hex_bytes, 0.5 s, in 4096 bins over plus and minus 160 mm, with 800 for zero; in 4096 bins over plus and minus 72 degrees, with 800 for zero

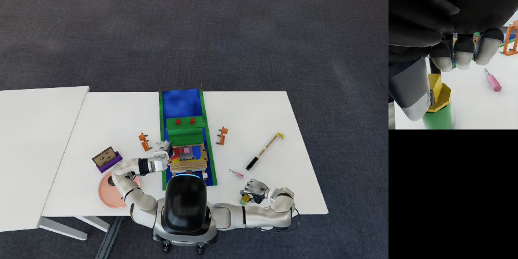R 252 1049 285, -15 98 -14, 78 3 -63, 25, tips -12 -79 124, -13 -116 124, -1 -83 78, 13 -85 73, 29 -88 66. L -86 1016 480, 48 88 8, -16 0 99, 15, tips 22 77 131, 19 104 130, 19 80 82, 32 83 74, 44 86 63. Camera 1119, 2 86 51, 100 -2 0

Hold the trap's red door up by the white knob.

7FD7F9801800800800FFF80080080080080080080080080080080080080080080073C7FC7C880EA2C837FFF800800800800800800800800800800800800800800800
